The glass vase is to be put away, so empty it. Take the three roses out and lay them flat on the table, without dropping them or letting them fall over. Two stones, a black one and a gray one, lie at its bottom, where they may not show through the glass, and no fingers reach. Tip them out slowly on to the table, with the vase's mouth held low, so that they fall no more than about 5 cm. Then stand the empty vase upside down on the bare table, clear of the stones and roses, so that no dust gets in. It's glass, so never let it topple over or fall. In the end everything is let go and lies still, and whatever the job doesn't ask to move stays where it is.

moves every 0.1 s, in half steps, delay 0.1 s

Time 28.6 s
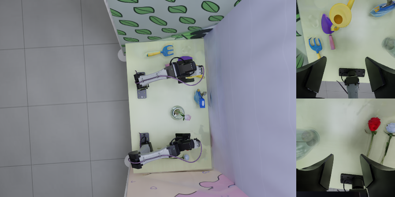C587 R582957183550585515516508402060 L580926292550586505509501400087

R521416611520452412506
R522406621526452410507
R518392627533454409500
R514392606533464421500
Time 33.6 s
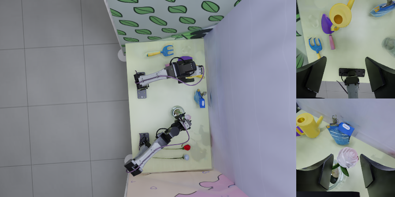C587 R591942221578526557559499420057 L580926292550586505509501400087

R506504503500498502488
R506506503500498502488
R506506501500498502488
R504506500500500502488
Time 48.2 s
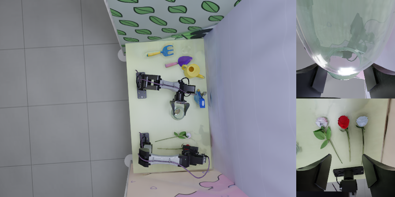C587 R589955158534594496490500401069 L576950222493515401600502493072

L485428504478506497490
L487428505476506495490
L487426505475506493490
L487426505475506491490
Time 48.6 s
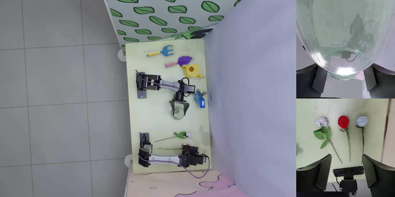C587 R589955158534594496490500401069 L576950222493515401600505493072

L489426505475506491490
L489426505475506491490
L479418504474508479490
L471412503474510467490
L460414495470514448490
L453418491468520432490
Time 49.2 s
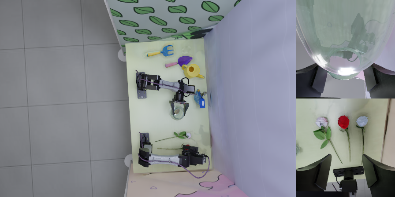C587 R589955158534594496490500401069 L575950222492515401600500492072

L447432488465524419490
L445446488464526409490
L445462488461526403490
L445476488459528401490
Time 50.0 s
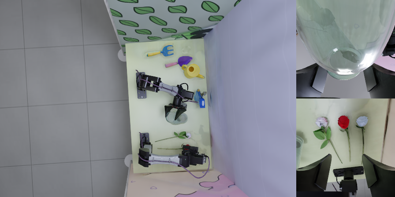C587 R589955158534594496490500401069 L561955216480515403575438475072

L457548485446530393490
L459550485442530391490
L464546484440530394490
L470538484439528396490
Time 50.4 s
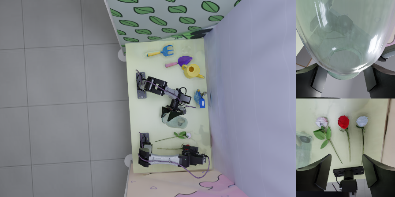C587 R589955158534594496490500401069 L553970213471515405544414473072

L479516488440524407490
L487496490442520413490
L499478494441518417490
L503470494442516423490
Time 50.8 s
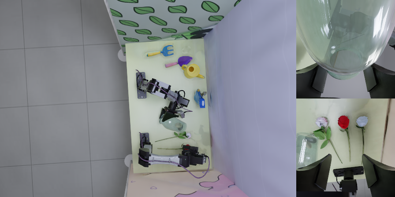C587 R589955158534594496490500401069 L549979211466515407512403480072

L504466496446516429490
L502462496447516434490
L503460494449514438490
L503458494450514444490
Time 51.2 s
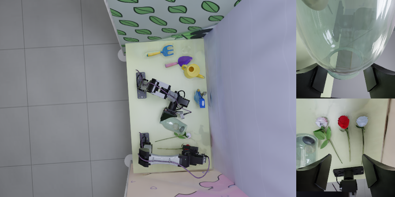C587 R589955158534594496490500401069 L549982211465515407487401489072

L507454491452514446490
L511454491452514448490
L513452489453514450490
L517450488453512450490
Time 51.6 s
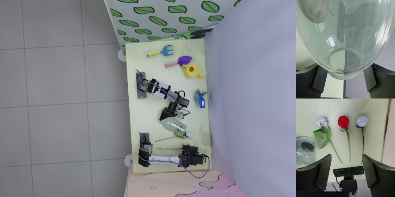C587 R589955158534594496490500401069 L549984212465515408469405496072

L520448484453512452490
L520448484453512454490
L522446482455512457490
L524446483453512456490
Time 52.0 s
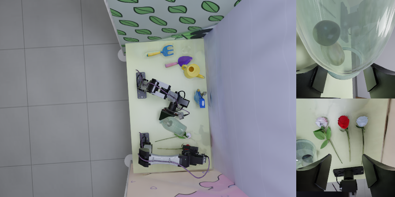C587 R589955158534594496490500401069 L549984211465516408458409501072

L526446481453514454490
L526448481451514452490
L524448481453514454490
L520448482454514459490
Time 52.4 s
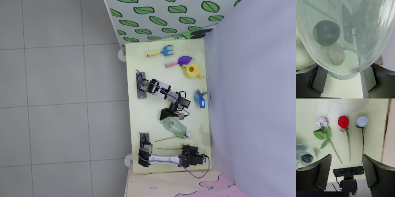C587 R589955158534594496490500401069 L552985210465516408445417507072

L516448484456512463490
L516448482456512463490
L516448482456512463490
L518446480456512463490
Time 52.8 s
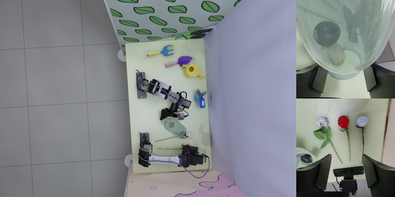C587 R589955158534594496490500401069 L553986210464516408434426513072

L520446480454512461490
L523446478452512458490
L525446479453514454490
L525446477451514454490
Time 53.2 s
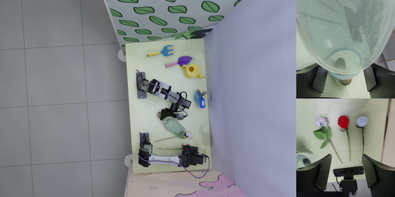C587 R589955158534594496490500401069 L555986209464516408426435518072

L525446477451514454490
L521448478454514459490
L516450480456514463490
L514448480456514465490
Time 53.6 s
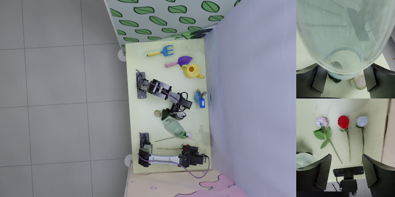C587 R589955158534594496490500401069 L558987208464516408416452525072

L510448483461512473490
L504446484464510484490
L500444486469510492490
L500444486470510497490
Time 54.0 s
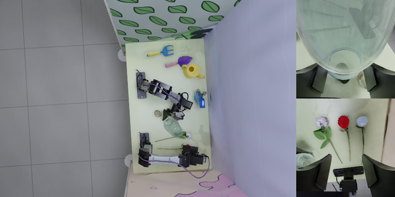C587 R589955158534594496490500401069 L560987207464516408411465529072

L499444488470510499490
L499444488470508501490
L497446488472508501490
L497446488471508503490
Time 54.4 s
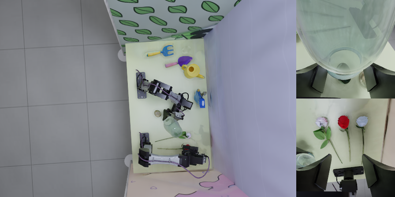C587 R589955158534594496490500401069 L560987207464516408410467530072

L497444488471508503490
L497444488471508503490
L497444488471508503490
L500444486471508503490
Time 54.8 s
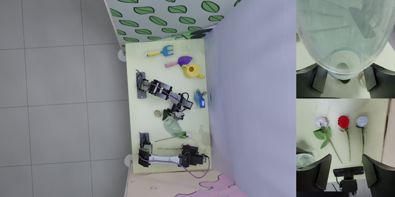C587 R589955158534594496490500401069 L560987207463516408411467530072

L500444486471508503490
L500444486471506503490
L497444488471506503490
L497444488471506503490
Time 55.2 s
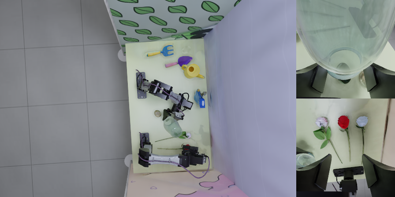C587 R589955158534594496490500401069 L560987207463516409411467530072

L497430492468506496490
L496416496467506490490
L500412502464502484490
L501408510463500476490
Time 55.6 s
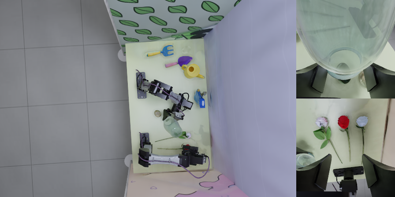C587 R589955158534594496490500401069 L560987207463516408410468531072

L503422527463492476490
L507438541463486476490
L519454561465474476490
L530458572465468472490
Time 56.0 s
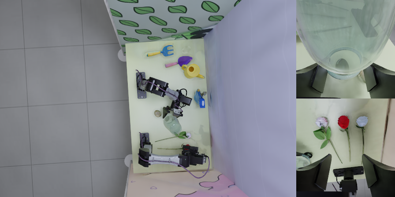C587 R589955158534594496490500401069 L561985213472516405406476524072

L537458579466462466490
L545458580468460464490
L542460569472466463490
L539460561474472461490
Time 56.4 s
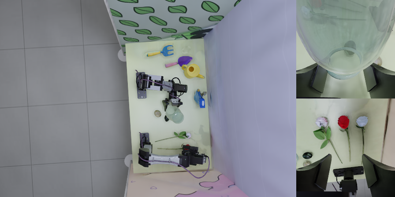C587 R589955158534594496490500401069 L566988229500515401402483498072

L535466546477482459490
L532474538481488458490
L525486525482496460490
L518498518486500466490
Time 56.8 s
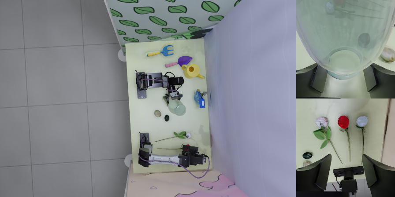C587 R589955158534594496490500401069 L571992238520512403403491479072

L513496510488504468490
L512490503490508469490
L510488499491508471490
L508494499493508477490
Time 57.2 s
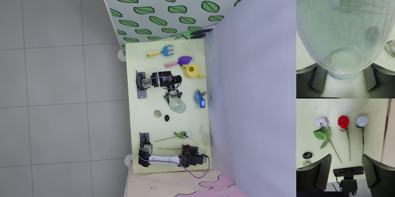C587 R589955158534594496490500401069 L573997240524508403403493475072

L504496500494506483490
L502500502497502492490
hold
hold
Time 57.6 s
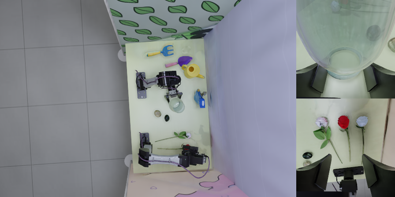C587 R589955158534594496490500401069 L574998240522504403402500478072

hold
hold
hold
hold
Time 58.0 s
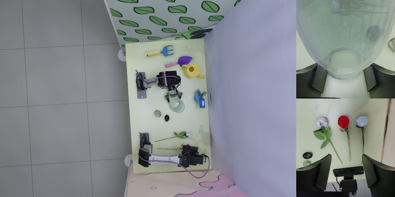C587 R589955158534594496490500401069 L574998240522504403403500478072

hold
hold
hold
hold
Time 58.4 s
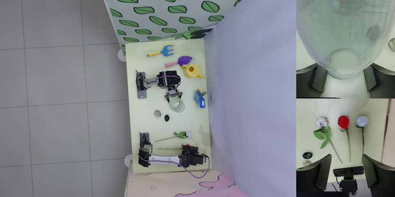C587 R589955158534594496490500401069 L574998240523504403403500477072

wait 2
L500502498
L500502500
L500504500
hold
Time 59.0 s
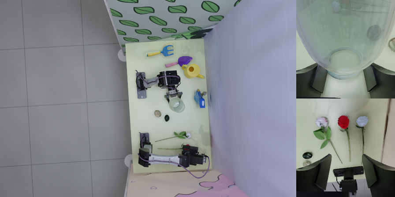C587 R589955158534594496490500401069 L574998240523504403403500477072

hold
L500504498498502500514
hold
L500504500500502500496
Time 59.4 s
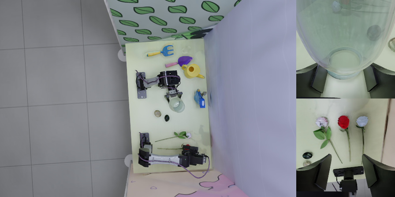C587 R589955158534594496490500401069 L574998240523504403403501477078

L498504498500500502487
L500504498500500504489
L500504498502500504489
L500504498502500502489
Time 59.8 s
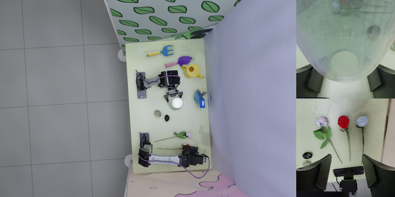C587 R589955158534594496490500401069 L574998240522503403403501478082

L500504498502500502508
L500504498
L500504498
L502504498
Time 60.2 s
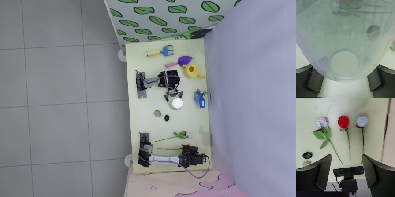C587 R589955158534594496490500401069 L574998240522503403402501478082

L502504498
L502502498500498502514
L502502498500498502506
L502502498500498502505
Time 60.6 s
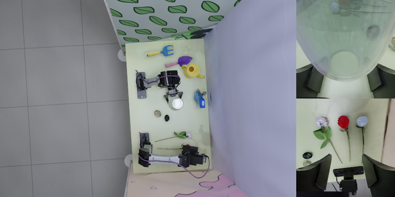C587 R589955158534594496490500401069 L574998240522503403402501478085

L500500498
L499496506
L497492512500494504500
L493490525500490504500
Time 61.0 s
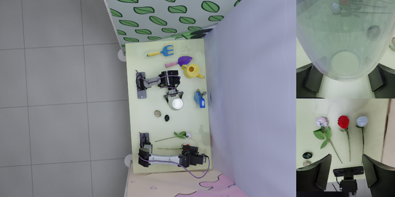C587 R589955158534594496490500401069 L574998241523503403403502477087

L490488535498486504500
L487482545500478504500
L484478549502470504500
L482460550506466505500
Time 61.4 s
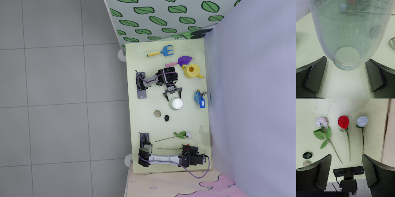C587 R589955158534594496490500401069 L574995247534502406406501466087

L486448553507462507500
L488432549513462514500
L483434542511462527500
L478430534509466541500
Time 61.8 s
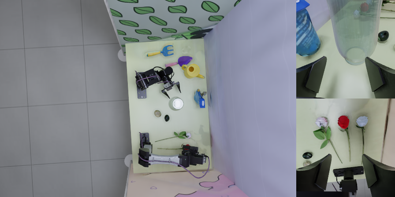C587 R589955158534594496490500401069 L573982256549503413414515452087

L480404536515468546500
L476386530520472540500
L467380520520480540500
L459408507516484538500
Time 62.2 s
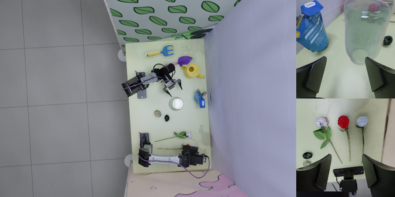C587 R589955158534594496490500401069 L576973261557510419418512444087

L452438499510488535500
L451470490506492533500
L457504487501496530500
L469520490497498526500
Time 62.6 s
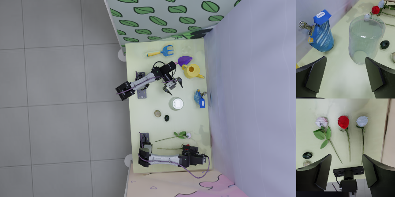C587 R589955158534594496490500401069 L574961262560519423420510440087

L479512494500498516500
L486504496501498510500
L490500497503498506500
L490498497503500506500
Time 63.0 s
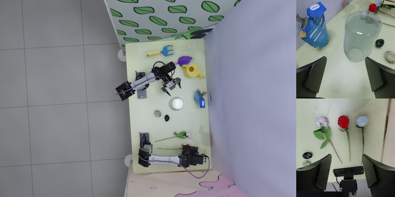C587 R589955158534594496490500401069 L572963262559521422420504440087

L490498497503500506500
L490496497
L492496497
L492496499
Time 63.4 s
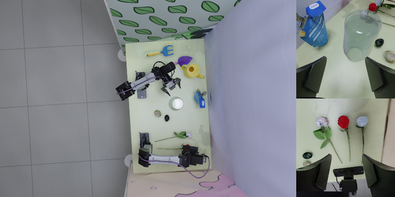C587 R589955158534594496490500401069 L571964262559522423420503440087

L492494499
L494494499
L494492499
L494492499
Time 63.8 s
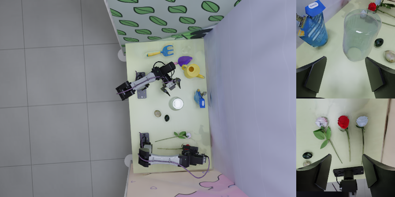C587 R589955158534594496490500401069 L571964262559522422420503440087

L494492499
L494492499
L494492499
L494492499
L494494497
L494498497
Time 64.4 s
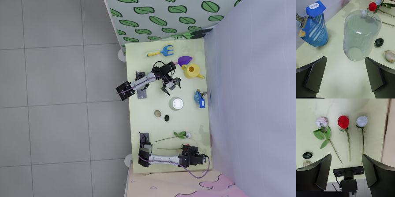C587 R589955158534594496490500401069 L571963262559523423420503440087

L494500497
L496500498
L496498498
L496498498
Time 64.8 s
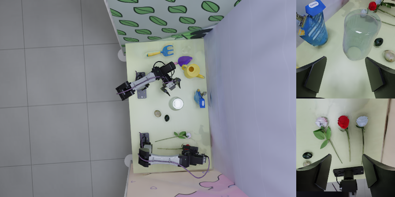C587 R589955158534594496490500401069 L571963262559524423420502440087

L496498498
L498498498
L498498498
L498498498
L498498498
L498498498
L498496498
hold
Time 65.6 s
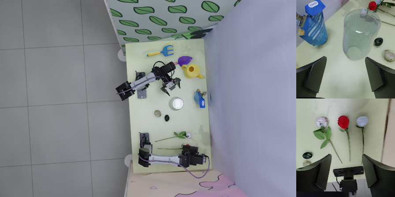C587 R589955158534594496490500401069 L571963262559524423420502440087

hold
hold
hold
hold
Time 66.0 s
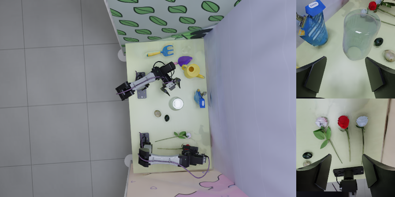C587 R589955158534594496490500401069 L571963262559524423420503440087

done
